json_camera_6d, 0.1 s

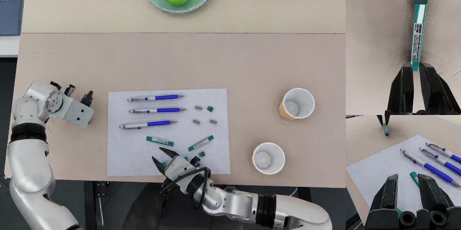R -30 92 807, -73 -52 44, 62 -78 11, 23. L -270 -11 879, -4 17 99, -42 89 -17, 9. Camera 864, -5 -18 -98
{"right": {"position": [-0.030, 0.092, 0.807], "rotation": [-0.289, -0.353, -0.890, 0.621, -0.777, 0.106], "gripper": 0.023}, "left": {"position": [-0.270, -0.011, 0.879], "rotation": [0.908, 0.417, -0.035, -0.416, 0.894, -0.167], "gripper": 0.009}}

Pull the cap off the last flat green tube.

{"right": {"position": [-0.031, 0.092, 0.807], "rotation": [-0.290, -0.353, -0.890, 0.621, -0.776, 0.106], "gripper": 0.024}, "left": {"position": [-0.230, -0.020, 0.861], "rotation": [0.897, 0.440, -0.050, -0.442, 0.885, -0.148], "gripper": 0.000}}
